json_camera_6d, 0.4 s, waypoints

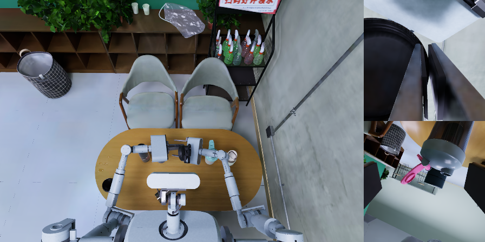R -39 172 1366, -85 -6 52, -13 99 -10, 88. L -1 148 1233, 98 -3 19, -13 -83 54, 4. Camera 1526, 0 -46 -89
{"right": {"position": [-0.039, 0.172, 1.366], "rotation": [0.511, 0.154, 0.846, -0.131, 0.986, -0.100], "gripper": 0.088}, "left": {"position": [-0.001, 0.148, 1.233], "rotation": [-0.139, 0.556, 0.819, -0.133, -0.830, 0.541], "gripper": 0.004}}

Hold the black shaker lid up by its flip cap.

{"right": {"position": [0.033, 0.134, 1.298], "rotation": [0.485, -0.313, 0.817, 0.122, 0.949, 0.292], "gripper": 0.088}, "left": {"position": [-0.001, 0.147, 1.229], "rotation": [-0.132, 0.552, 0.823, -0.130, -0.833, 0.537], "gripper": 0.000}}
